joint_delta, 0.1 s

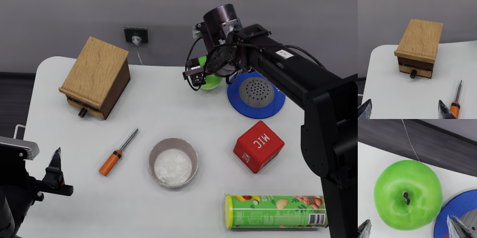R joints 24 135 106 -36 3 3, 508 -99 84, 37 11 -92, 32 -95 1, 71. L joints -19 38 2 18 -9 -2, 270 241 182, 92 -16 -35, -17 -99 0, 58. Camera 7 0 865, 43 -2 -90, 0 -100 2

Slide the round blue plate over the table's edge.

R496454407572514521472 L491664498656542519489
